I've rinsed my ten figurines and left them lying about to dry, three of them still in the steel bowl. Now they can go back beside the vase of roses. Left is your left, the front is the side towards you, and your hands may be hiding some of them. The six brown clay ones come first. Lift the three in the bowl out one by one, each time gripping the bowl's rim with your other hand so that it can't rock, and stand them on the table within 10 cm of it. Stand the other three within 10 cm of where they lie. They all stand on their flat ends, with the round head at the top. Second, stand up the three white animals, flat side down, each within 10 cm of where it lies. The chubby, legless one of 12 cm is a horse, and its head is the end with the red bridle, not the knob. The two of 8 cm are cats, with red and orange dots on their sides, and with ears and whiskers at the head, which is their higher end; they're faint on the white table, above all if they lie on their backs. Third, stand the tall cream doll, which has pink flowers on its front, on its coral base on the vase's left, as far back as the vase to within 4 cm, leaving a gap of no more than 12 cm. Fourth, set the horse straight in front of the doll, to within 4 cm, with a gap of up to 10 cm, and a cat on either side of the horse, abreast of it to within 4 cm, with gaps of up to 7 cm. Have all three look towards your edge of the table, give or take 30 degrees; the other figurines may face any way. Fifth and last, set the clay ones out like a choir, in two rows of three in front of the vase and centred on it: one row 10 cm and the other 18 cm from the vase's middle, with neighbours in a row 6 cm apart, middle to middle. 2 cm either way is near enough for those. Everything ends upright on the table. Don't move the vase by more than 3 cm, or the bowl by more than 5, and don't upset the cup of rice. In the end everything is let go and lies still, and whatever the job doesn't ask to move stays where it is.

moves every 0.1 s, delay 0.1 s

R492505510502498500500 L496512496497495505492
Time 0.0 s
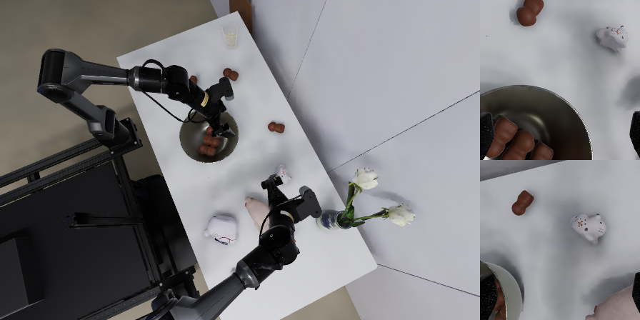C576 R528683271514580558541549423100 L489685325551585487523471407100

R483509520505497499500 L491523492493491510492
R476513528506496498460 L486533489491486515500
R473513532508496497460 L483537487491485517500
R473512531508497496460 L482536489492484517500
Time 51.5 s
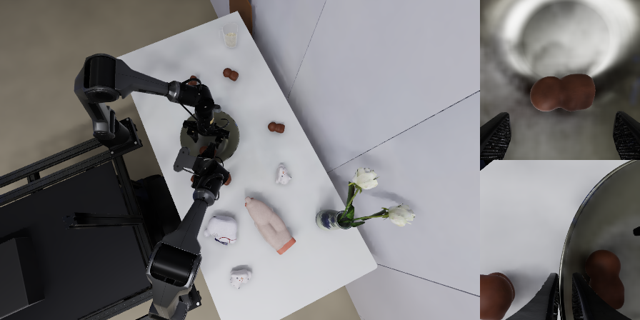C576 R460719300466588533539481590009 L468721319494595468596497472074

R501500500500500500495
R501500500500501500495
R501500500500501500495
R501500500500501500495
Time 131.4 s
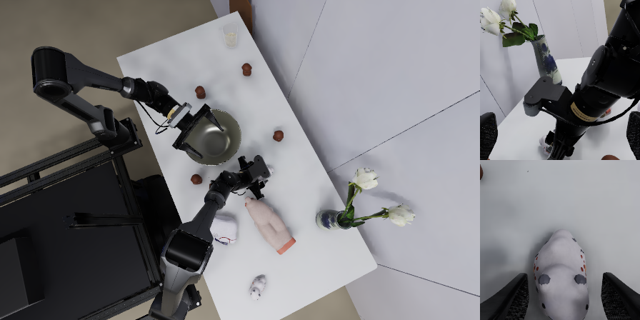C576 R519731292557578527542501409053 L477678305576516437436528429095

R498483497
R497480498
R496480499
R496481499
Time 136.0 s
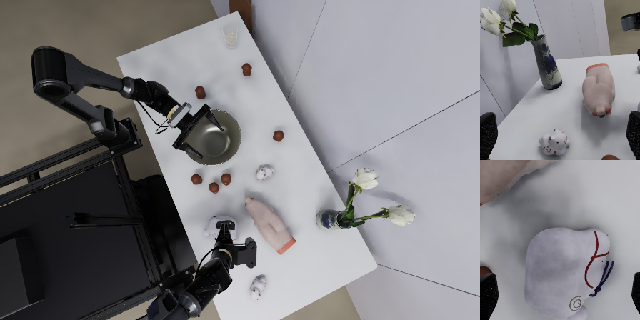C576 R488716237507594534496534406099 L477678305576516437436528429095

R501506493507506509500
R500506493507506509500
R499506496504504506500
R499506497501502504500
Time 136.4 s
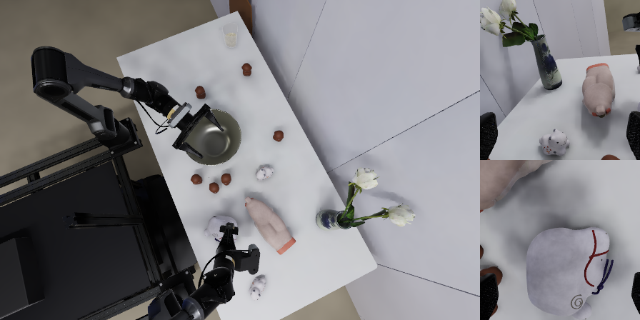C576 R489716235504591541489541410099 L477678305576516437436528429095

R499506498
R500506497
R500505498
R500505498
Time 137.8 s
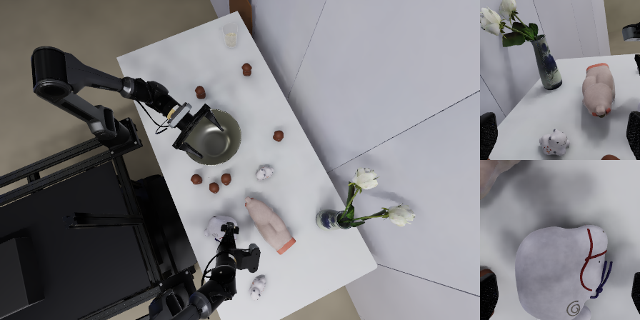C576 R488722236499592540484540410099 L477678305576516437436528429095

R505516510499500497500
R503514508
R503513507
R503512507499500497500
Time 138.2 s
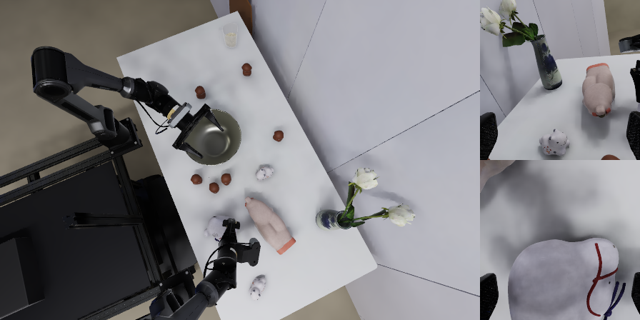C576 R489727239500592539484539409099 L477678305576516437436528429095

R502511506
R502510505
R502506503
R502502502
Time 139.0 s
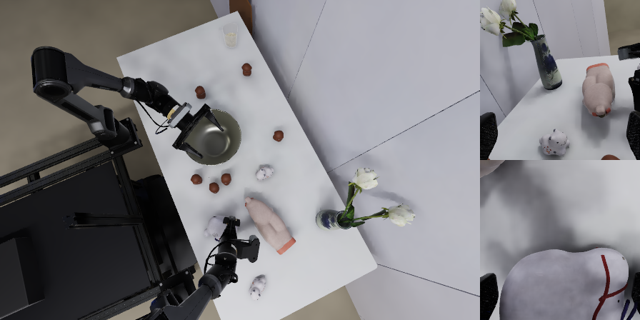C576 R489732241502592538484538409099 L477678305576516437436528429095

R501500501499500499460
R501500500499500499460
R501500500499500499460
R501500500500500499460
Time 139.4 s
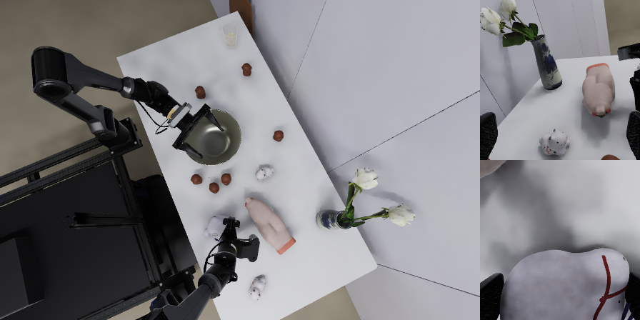C576 R489732241502592538484538409088 L477678305576516437436528429095

R501485500
R501470500
R501472500
R500480501
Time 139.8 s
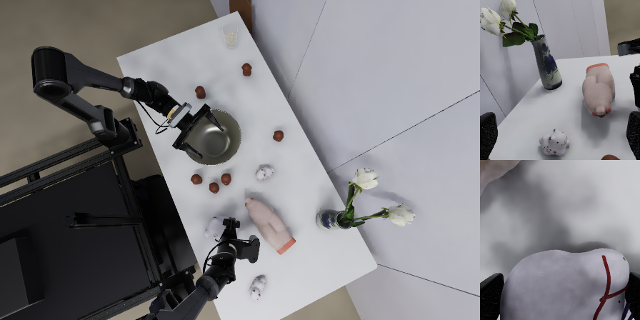C576 R490728240504593537485537408088 L477678305576516437436528429095

R499490502
R500493503
R501493503
R501493503
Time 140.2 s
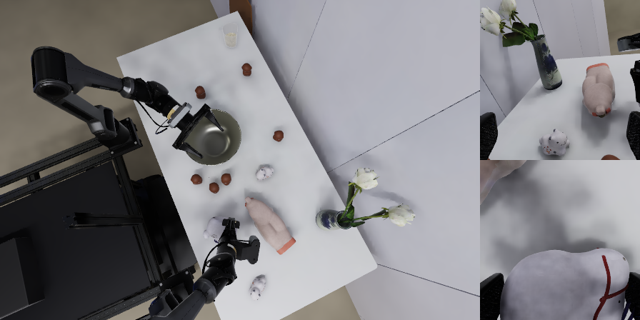C576 R490726240503593536485536408088 L477678305576516437436528429095

R501494503
R501496502
R501498501
hold
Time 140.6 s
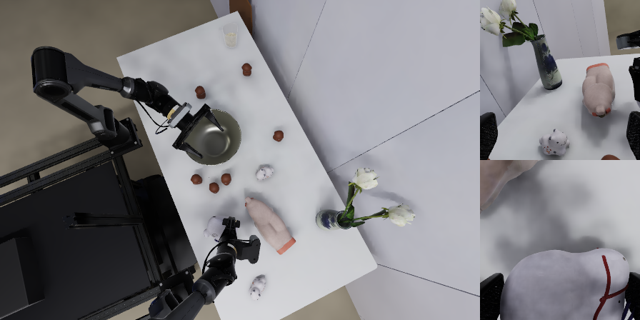C576 R490725241503593538485538409088 L477678305576516437436528429095

hold
hold
R506490509503506503490 L507501495495496506492
R512480519506513506490 L514501490491493511492
R515472526509517509490 L519501487486490515500
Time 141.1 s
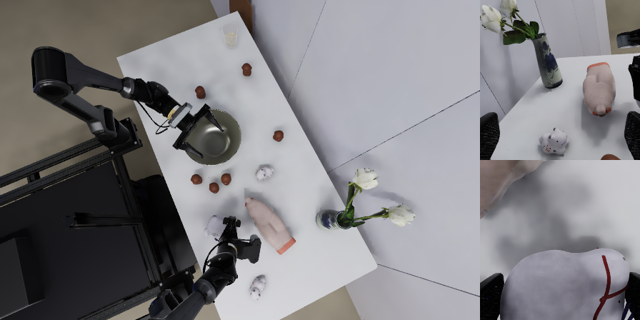C576 R491723242503592539482539410088 L478679304577518439436525427090

R516469528510519510490 L520498486484489516500
R509479519507514508490 L515497490488492511500
R509479518507514509490 L513497490488492511500
R510476520507516510490 L513497488486491512500
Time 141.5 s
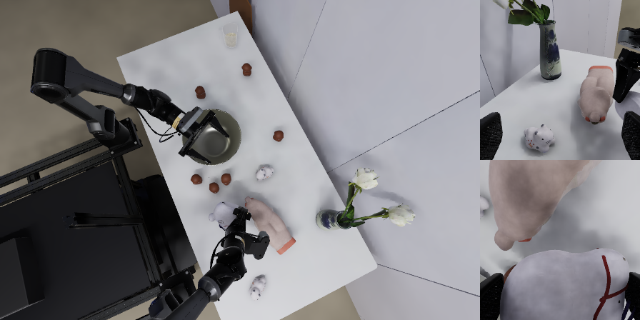C576 R496715250503589546463544418088 L483680301580523444442505419088

R512470524509519512490 L513497486483489515500
R514469525509521514490 L513496486482488515500
R513472524509520515490 L512495487481488515500
R512475523508519516490 L511494488481489514500
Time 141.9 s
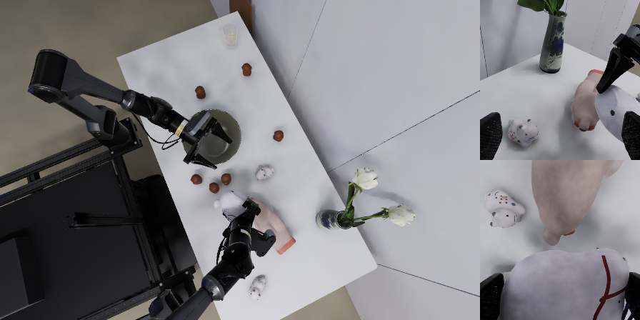C576 R500705257504584553444546431088 L486681297582528450453483413088

R512481520507519517490 L510493490480489513500
R513486518506520518490 L510493491480488513500
R512490517505520519490 L509494492480488513500
R511492516504519520490 L509494492480488513500
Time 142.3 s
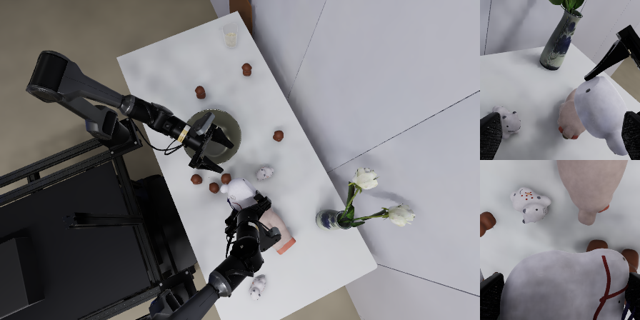C576 R504697264502581559424540448088 L489681295584531456470460414088

R509495515502518521490 L508495492480489513500
R508497514502516520490 L507496492482490512500
R506499510501512515490 L506496493486493508500
R504500508500511514490 L505497493488493508500
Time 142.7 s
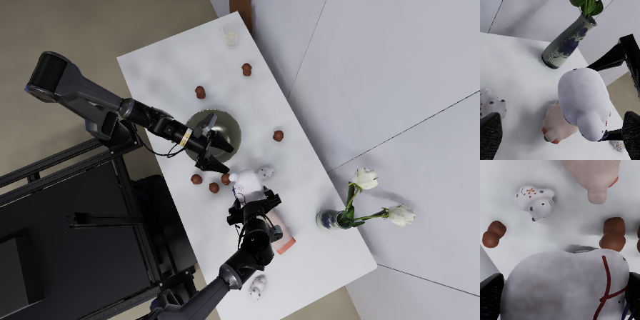C576 R507695268498580561410525464088 L491680293585535460488440421088

R504501508500510514490 L505498492488494508500
R504501508500510515490 L505499492487493509500
R504502508499511516490 L504500491486493509500
R504502509499512517490 L504501490485492510500
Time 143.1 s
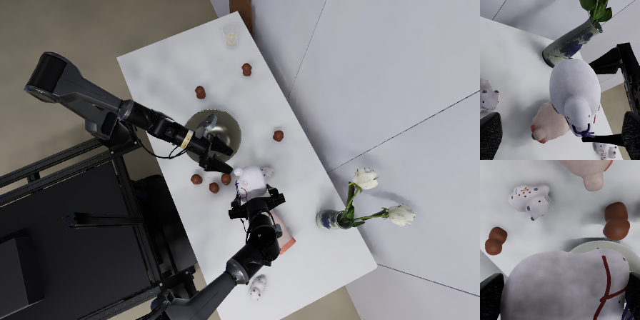C576 R508695271493579560404512473088 L492680292585538463500430429088

R503503508499510516490 L504501491487494509500
R502503505500507511490 L503501493492496506500
R501503503500504506490 L502501494496499503500
R501502502501502503490 L502501494
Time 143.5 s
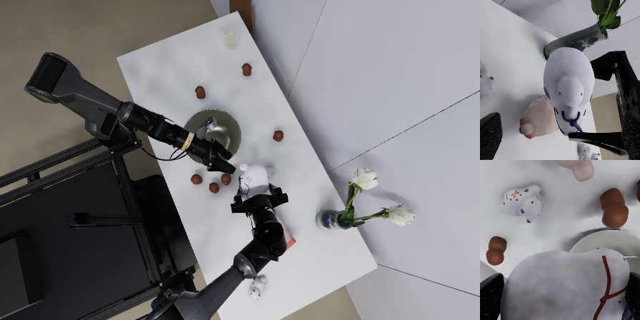C576 R509695272489579560402499482088 L492680292584540464511422438088

R501502502501501503490 L502500495
R501502502 L502500495
R501502502 L502500496
R501502501 L501500497
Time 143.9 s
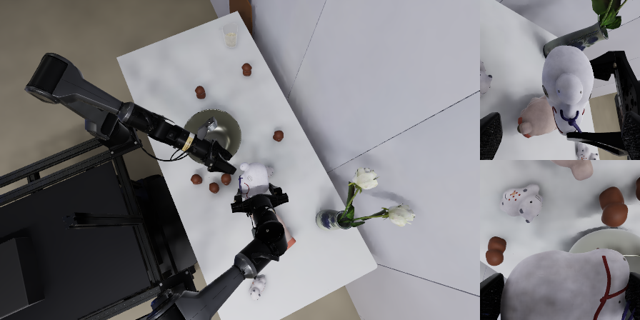C576 R509695273488579560402498483088 L493680291584541464512422439088

hold
hold
hold
hold
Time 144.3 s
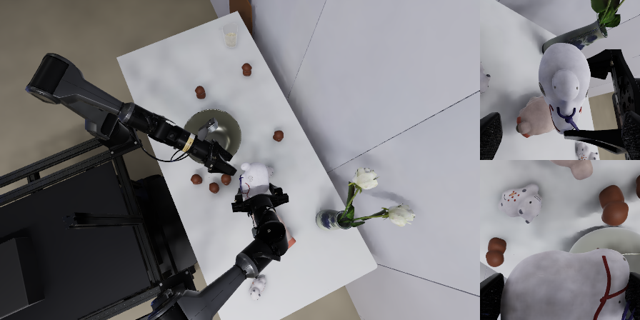C576 R509695273487579561401497484088 L493680290584541464511422439088

hold
L512503495
L524506491
L531510487
L531511488500500500500
L522507491
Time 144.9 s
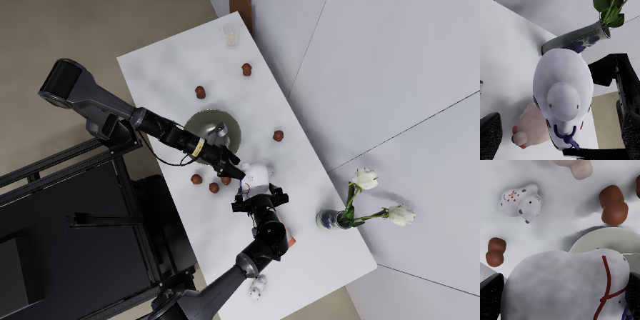C576 R509695273487579561401497484088 L500683287583542463512422438088

L518506493
L516505493
L516504493
L512502495
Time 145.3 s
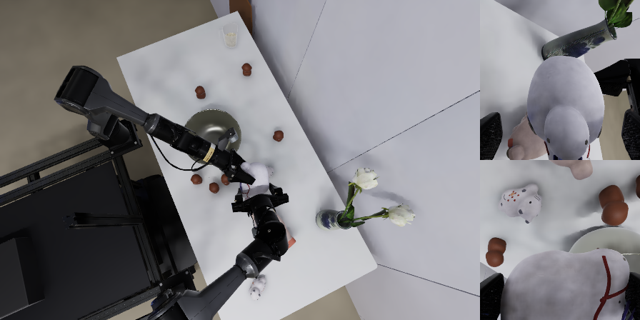C576 R509695273487579561401497484088 L506687284583543464513423438088

L510501496
L508500497
L508500496
L508500496
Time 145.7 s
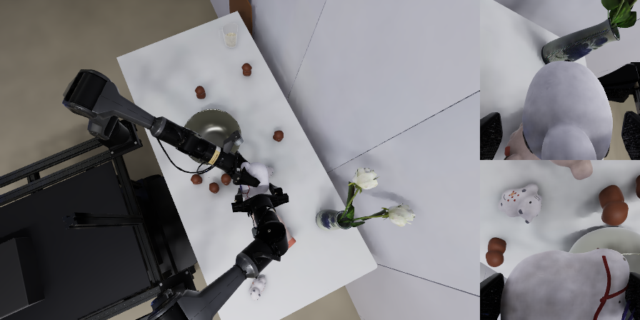C576 R509695273487579561401497484088 L510689283583543464513423438088

L506499497
L506499498
L507499497
L506498498500499498485
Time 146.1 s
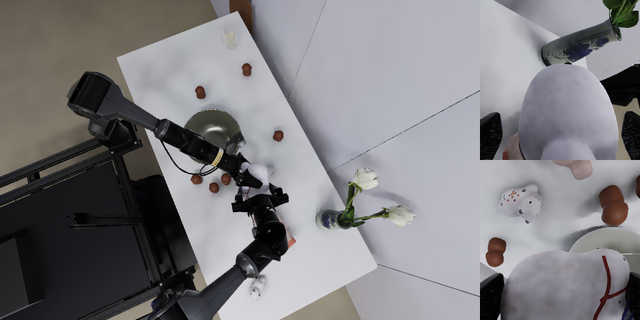C576 R509695273487579561401497484088 L511690282583543464513423438088

L503498499500499499485
L501497500500500499493
L501497500
L501498501
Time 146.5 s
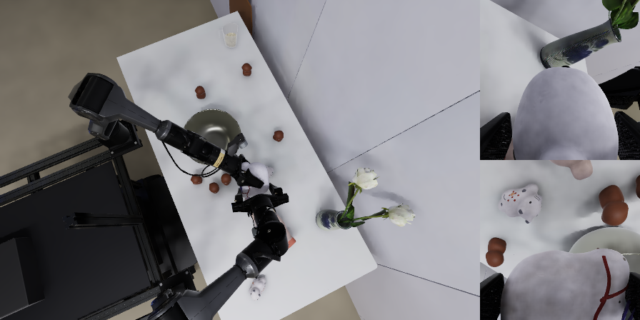C576 R509695273487579561401497484088 L513690282583542464513423438073

L501498501
L500499501500499499460
L500499501500499499460
L500498501500500499460
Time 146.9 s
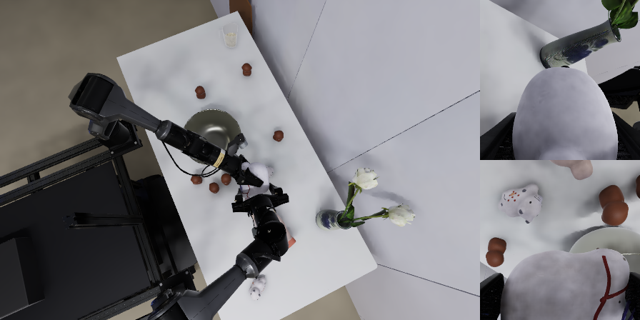C576 R509695273487578561401497484088 L513690282583542464512423438059

L500499501500500500460
L500499500499500500460
hold
hold
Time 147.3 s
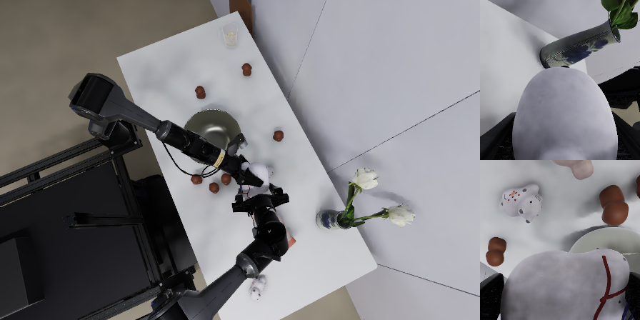C576 R509695273487578561401497483088 L513690282583542464512423438060

hold
hold
R499500500500500500514
R499500500500500500512
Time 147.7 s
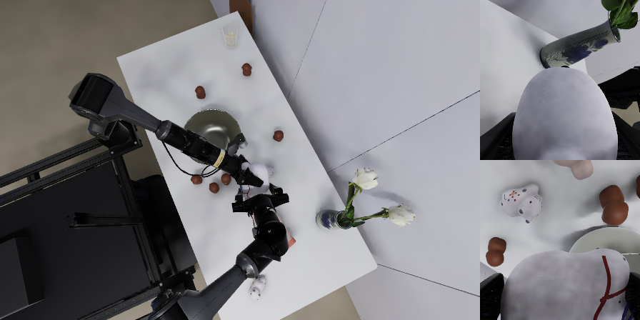C576 R509695273487578561401497483088 L513690282583542464512423438060

R499500500500500500510
hold
hold
hold
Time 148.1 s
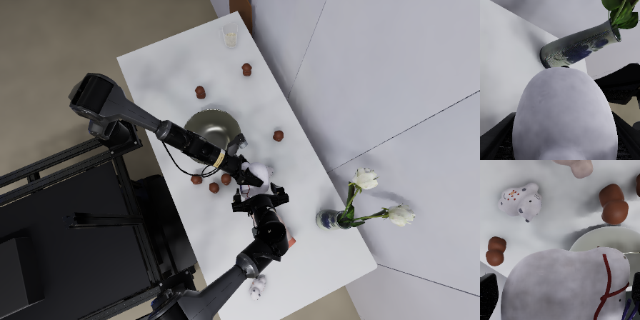C576 R509695273487578561401496484098 L513690282583542464513422438060

hold
R502489490
R504477481
R504475480
R505472476500499495500 L497504496500499505490
R505471473499498492500 L493509491499498511490
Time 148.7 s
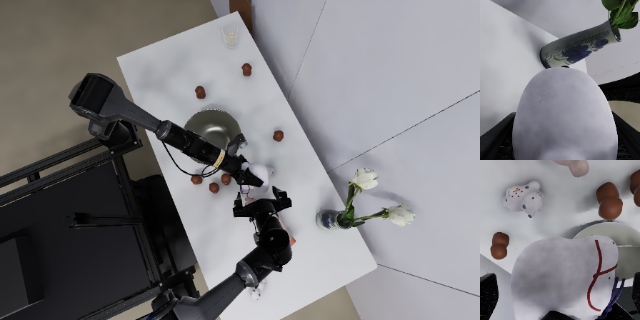C576 R510689269487578562401497484098 L513690282583543464513423438060

R505471471499497490500 L490512487499498514490
R505473471500495485500 L486514481498497518490
R505475471500493480500 L482516478497497520490
R505477472499492477500 L478518474496497523490
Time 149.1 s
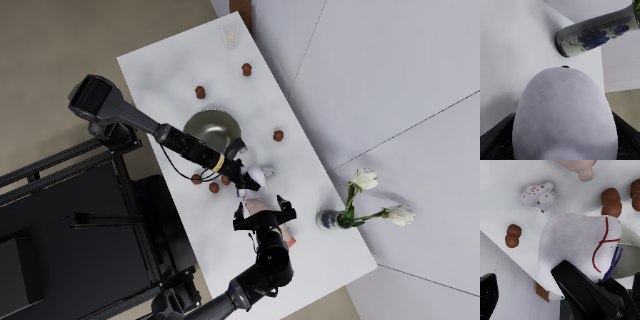C576 R512679261495578562402509481098 L509694278577555466526425439060

R505479472498492476500 L475520473496497525490
R505479472497492476500 L472519471496498525490
R507478472496493475500 L471519471496499525490
R507486480497496482500 L471518469494498525490
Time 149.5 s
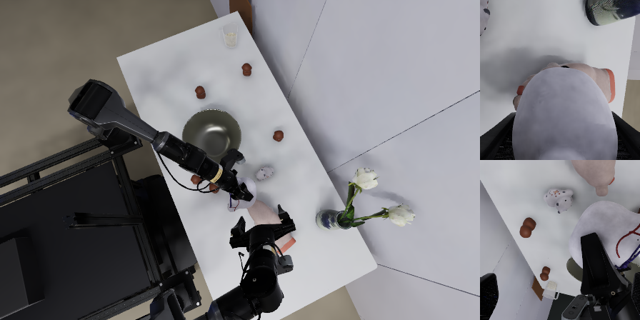C576 R512671252508578562409532472098 L502700271562571466546433442060

R506494489497498489500 L471519468493498525490
R505500495498500495500 L472519467492497525490
R505502497499500497500 L472520467492498525490
R504501498 L474519467492497525490
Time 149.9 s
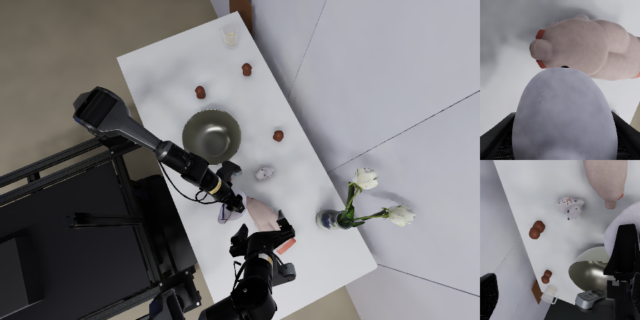C576 R513668249515578561414540469098 L494706262543582463564443448060

R504501498 L474519468492498525490
R503500498 L475518468492497525490
R502500498 L475518468492498525490
L476518469491498525490
